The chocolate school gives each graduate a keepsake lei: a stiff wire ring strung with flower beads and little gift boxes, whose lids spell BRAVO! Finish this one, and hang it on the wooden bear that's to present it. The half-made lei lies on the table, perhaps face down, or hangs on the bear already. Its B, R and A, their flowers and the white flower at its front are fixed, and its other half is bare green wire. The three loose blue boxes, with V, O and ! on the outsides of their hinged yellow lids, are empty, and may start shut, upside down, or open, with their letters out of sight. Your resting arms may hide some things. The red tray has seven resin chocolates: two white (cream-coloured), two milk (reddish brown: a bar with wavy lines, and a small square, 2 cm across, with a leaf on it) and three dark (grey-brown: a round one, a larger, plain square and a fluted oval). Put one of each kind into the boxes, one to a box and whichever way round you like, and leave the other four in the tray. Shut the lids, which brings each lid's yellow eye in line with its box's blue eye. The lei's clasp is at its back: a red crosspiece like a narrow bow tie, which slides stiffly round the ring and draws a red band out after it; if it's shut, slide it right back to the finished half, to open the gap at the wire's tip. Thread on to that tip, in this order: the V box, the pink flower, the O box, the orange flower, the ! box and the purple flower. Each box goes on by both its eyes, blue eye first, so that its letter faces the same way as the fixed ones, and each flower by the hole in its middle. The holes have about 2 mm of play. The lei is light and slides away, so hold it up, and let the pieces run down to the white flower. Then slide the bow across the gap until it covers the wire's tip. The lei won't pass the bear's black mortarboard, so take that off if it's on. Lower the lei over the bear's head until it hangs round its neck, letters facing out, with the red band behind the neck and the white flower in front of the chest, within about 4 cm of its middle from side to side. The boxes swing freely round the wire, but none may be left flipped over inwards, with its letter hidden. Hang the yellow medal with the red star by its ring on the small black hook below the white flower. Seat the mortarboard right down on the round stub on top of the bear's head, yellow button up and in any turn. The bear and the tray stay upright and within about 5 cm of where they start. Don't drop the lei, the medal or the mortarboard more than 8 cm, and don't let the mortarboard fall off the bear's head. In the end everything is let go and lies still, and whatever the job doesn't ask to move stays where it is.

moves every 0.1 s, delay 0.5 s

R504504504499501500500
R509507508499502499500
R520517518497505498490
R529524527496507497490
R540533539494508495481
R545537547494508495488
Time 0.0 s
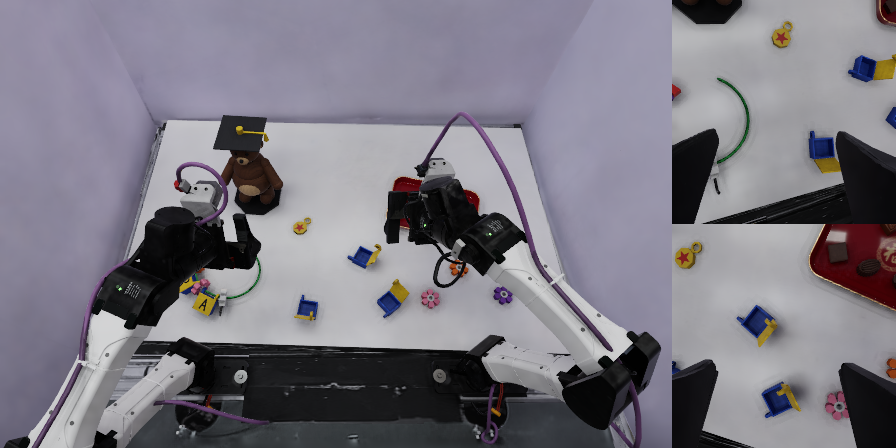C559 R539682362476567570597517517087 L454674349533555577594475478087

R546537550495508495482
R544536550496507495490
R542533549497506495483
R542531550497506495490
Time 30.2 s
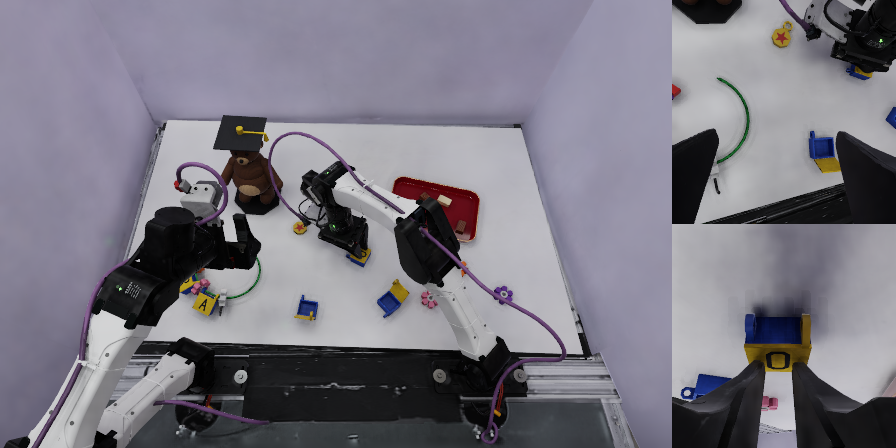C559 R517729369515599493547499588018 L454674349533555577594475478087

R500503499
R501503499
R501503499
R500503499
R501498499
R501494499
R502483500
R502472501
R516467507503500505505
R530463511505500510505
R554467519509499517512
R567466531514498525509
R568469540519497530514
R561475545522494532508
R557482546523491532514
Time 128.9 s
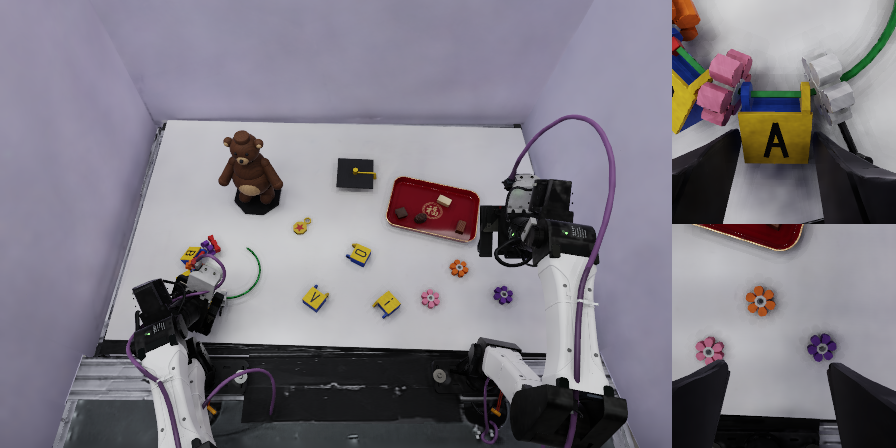C559 R588688353500582557600500500069 L424731336518573566590515460053

L500502499500499500460
L500502499499499500460
L499501499500499500460
L499501499500499500460
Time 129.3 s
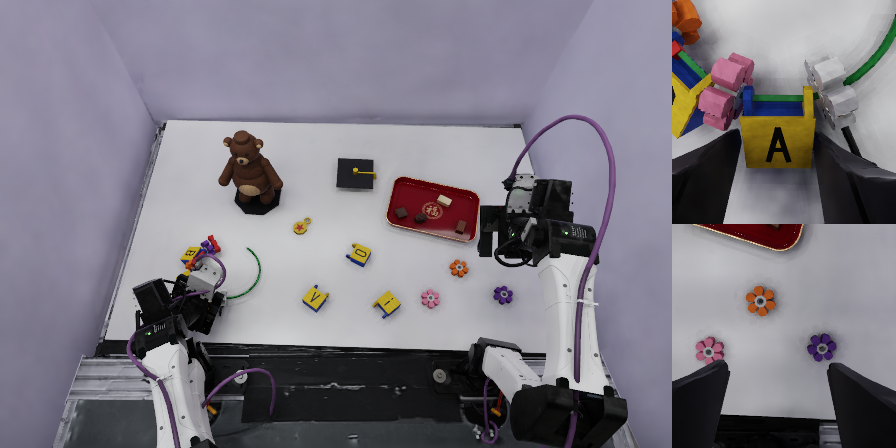C559 R588688353500582557600500500069 L424731337518572567590516459053

L499501499499499500460
hold
hold
hold
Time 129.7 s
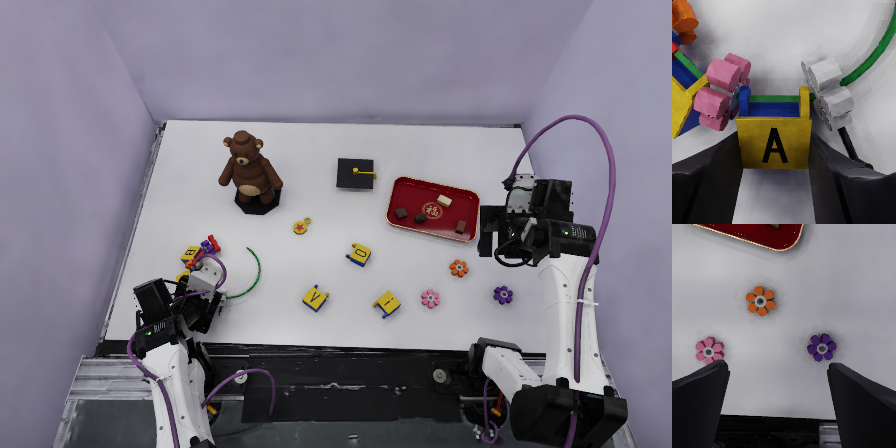C559 R588688353500582557600500500069 L424731337518572567590516459042

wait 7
R492501504498501502500 L499497500
R484502508496502505500 L499494500
R463505516490506510500 L499485501
R445509522485510515500 L499476502
R432513522481514516500 L500466503500500501490
R429517517480518515500 L500459506
R427519509480521512500 L502456511508504503490
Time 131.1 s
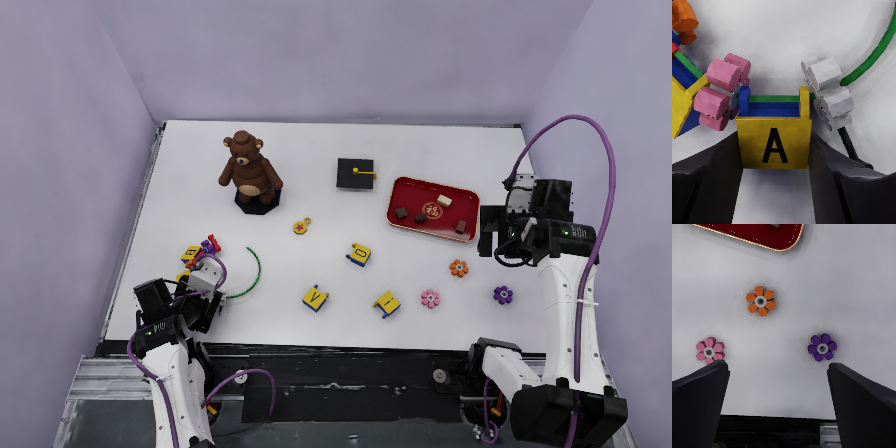C559 R587688353500582557600501499069 L424731337518572567590516459042

R424520505480523509500 L503458512511507504490
R422524498480523505500 L506460516518512507490
R421527493481524502500 L508457520525517510490
R424530485483524499500 L511453525531523512490
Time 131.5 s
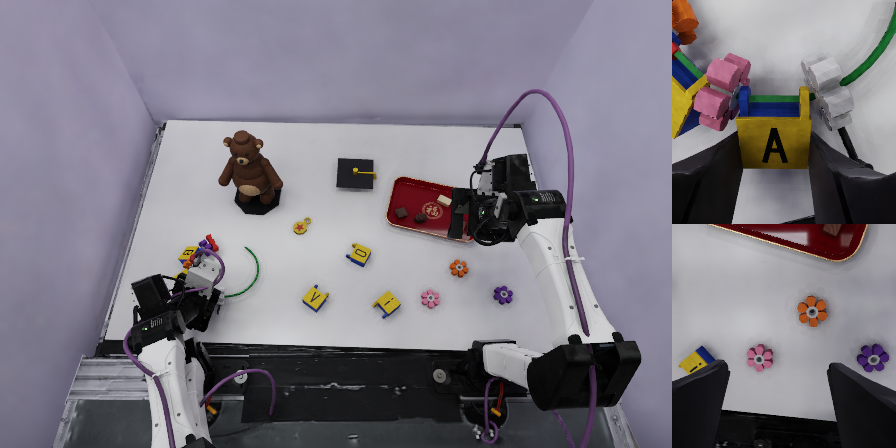C559 R567691362490589544599514495069 L424726337517574565590514460042

R427531480484524497500 L514450528535526514490
R431533474487524494500 L514449530537528515490
R434535470489523492500 L514449531539528516490
R441537464491522490500 L514451533538529516490
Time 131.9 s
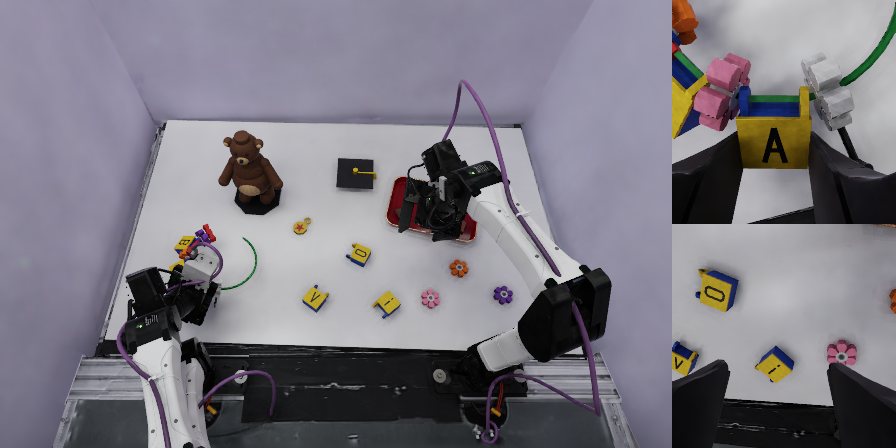C559 R544696365487594531596519481069 L424720339516571569589520459042

R447537462493521489500 L516450536539530517490
R454537460496520489500 L517447545540530518490
R458537459498519488500 L517446552541529518490
R472532465499516489500 L516445557540528518490
